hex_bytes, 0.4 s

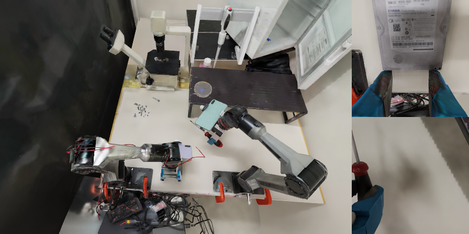R 203 813 302, -5 99 15, 60 -9 79, 29. L -10 875 122, -1 100 -6, 100 1 -4, 64. Camera 899, 1 89 46, 100 -2 0

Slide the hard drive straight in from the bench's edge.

74073D8098A17FBB35FFF8178067D27E97FE8038CD
